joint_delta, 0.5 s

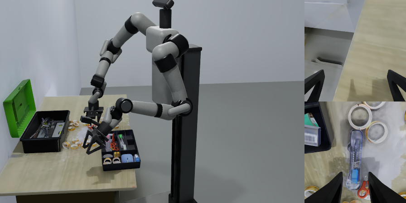R joints -37 44 -72 -105 15 64 -23, 384 -153 71, 1 -1 -100, 94 -35 1, 35. L joints 21 20 5 -132 3 59 -2, 512 271 151, 74 10 -66, -2 -98 -18, 89. Torso joints 702. Base. Camera 750 1572 836, -36 -87 -34, -92 38 0

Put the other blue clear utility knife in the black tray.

R517492506529501486501499 B500500500
